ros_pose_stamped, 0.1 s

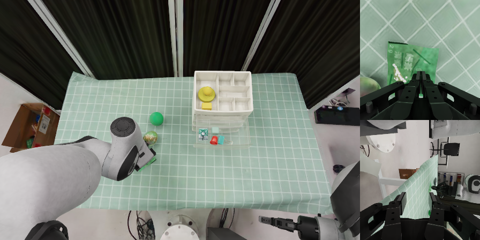R 184 -287 82, 14 94 -31, 4 31 95, 38. L 401 207 28, -6 8 -99, -73 68 10, 1. Camera 233 5 869, 38 3 -92, 4 -100 -1
right_pose: {position: {x: 0.1838, y: -0.2875, z: 0.0825}, orientation: {x: 0.058, y: 0.808, z: 0.585, w: 0.042}}
right_gripper: {position: 0.0382}
left_pose: {position: {x: 0.4006, y: 0.2069, z: 0.0276}, orientation: {x: 0.400, y: -0.915, z: -0.050, w: 0.012}}
left_gripper: {position: 0.0013}

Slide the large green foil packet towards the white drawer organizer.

right_pose: {position: {x: 0.1838, y: -0.2876, z: 0.0825}, orientation: {x: 0.058, y: 0.808, z: 0.585, w: 0.042}}
right_gripper: {position: 0.0383}
left_pose: {position: {x: 0.3636, y: 0.1724, z: 0.0267}, orientation: {x: 0.478, y: -0.877, z: -0.048, w: 0.026}}
left_gripper: {position: 0.0000}
